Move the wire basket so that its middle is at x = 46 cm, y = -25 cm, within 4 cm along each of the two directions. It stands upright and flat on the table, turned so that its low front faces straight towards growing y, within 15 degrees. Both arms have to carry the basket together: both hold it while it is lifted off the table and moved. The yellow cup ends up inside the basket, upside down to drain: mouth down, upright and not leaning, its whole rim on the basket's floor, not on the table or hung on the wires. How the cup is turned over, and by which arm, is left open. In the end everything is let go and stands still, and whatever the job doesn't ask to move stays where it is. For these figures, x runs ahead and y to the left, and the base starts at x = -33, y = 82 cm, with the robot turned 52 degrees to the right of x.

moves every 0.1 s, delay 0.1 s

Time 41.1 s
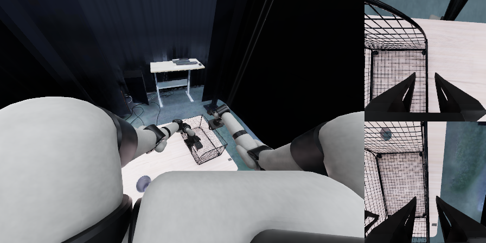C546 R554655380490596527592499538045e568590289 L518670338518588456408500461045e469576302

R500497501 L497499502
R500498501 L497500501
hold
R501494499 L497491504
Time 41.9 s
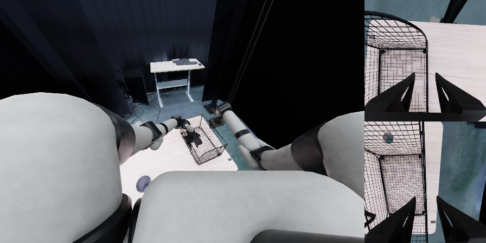C546 R555647379490595529592498538045e572590288 L516658344520588456408501461045e465570304

R504472490 L482443530
R503476491 L475454515502497504500e474460505
R502481494 L470464501503494505500e459457497
R500490496 L457478485505489507500
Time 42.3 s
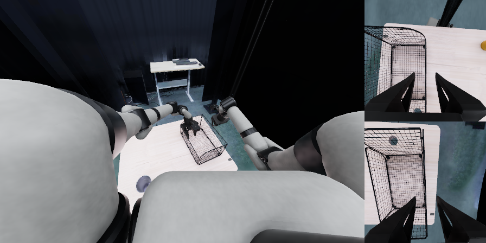C546 R557638376490595529593498538045e576589287 L508638347518590459410498457045e450554303

R499495498 L448490472507484508500
R499498499 L445497460507484509500
R501498500 L444498459507483509500
L448498461508484508500
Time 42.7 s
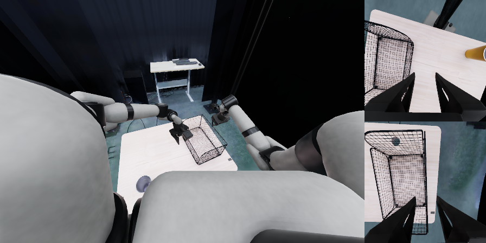C546 R556637375489595528592499538045e577588287 L491638332515594470420494441045e431541294

L449500461508484508500
L450509460507484509500
L451513461508485509500
L453517461508486508500e479490464
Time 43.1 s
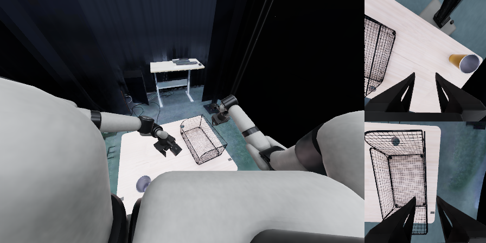C546 R556637375489595528592499538045e577588287 L472642315509598483436493424045e419531279

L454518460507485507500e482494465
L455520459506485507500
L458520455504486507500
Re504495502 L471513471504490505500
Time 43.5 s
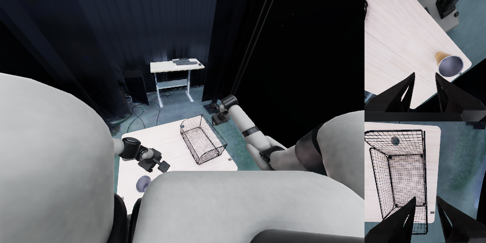C546 R556637375489595528592499538045e578588287 L452650297501600495455495411045e413529267

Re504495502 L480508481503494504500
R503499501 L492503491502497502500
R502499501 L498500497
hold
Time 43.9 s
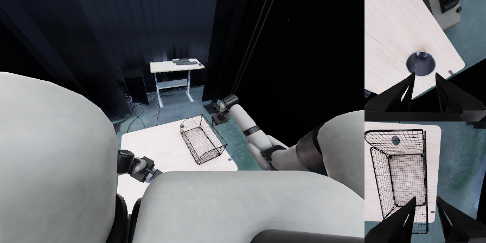C546 R556637375489595528592499538045e578587287 L449652294499600497459497409045e412529264

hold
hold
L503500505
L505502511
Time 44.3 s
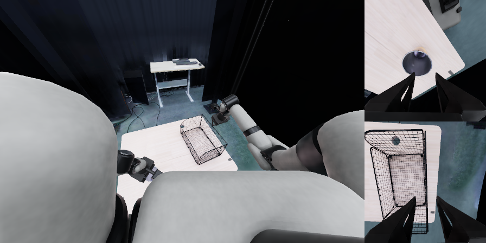C546 R556637375489595528592499538045e578587287 L449652294498600497459496409045e412530265

L511506522
L514509530
L511507518
L509514510
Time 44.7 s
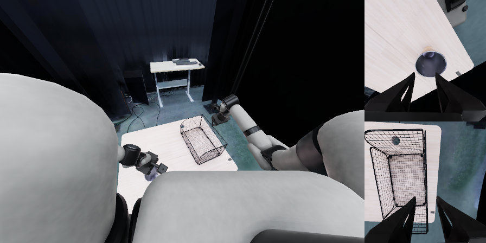C546 R556637375489595528592499538045e579587287 L454654305499600500458499409045e414535271

L507522510
L505527508
L505527501
L502517496
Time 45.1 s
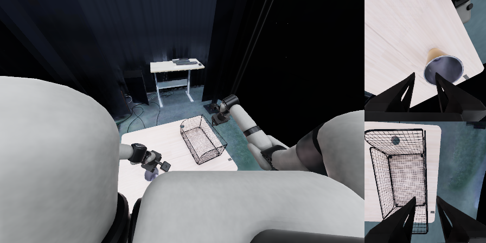C546 R556637375489595528592499538045e579587287 L454664307498600497459497409045e416542275

L503510497
L503507502
L503505503500501499460
L502502501500501499460
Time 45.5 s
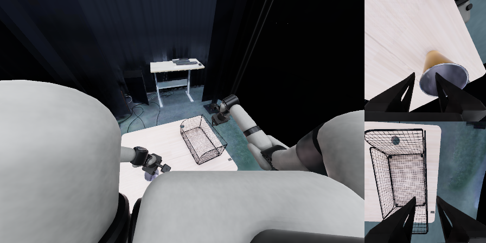C546 R556637375489595528592499538045e579587287 L454668306498600496459496409031e417545276

L503499502500501499470
L503499502500501500490
L503499501
L502499501
